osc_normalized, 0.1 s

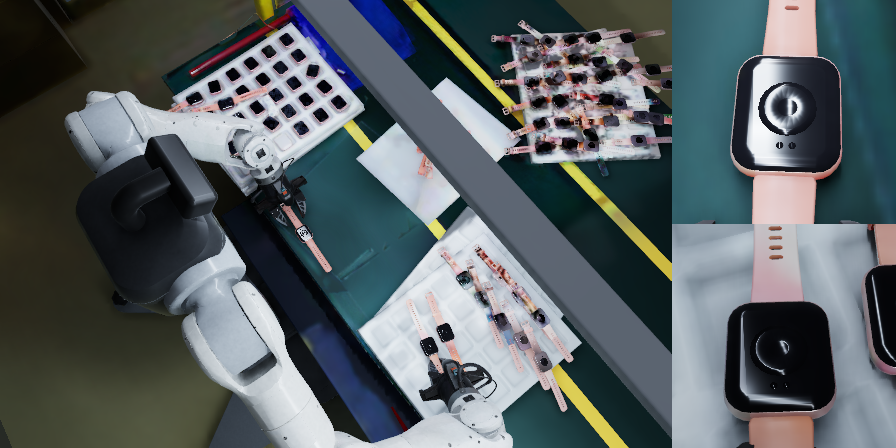R 304 -443 45, 15 55 -82, 97 -25 0, 17. L 226 70 12, 1 -56 -83, -100 -1 0, 39. Camera 90 -350 1278, 16 26 -95, 83 -56 -1

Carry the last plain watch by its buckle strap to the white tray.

[0.000, 0.002, -0.008, -0.007, 0.002, -0.002, 1.00, 0.000, 0.000, -0.002, 0.000, 0.000, 0.000, -0.01]
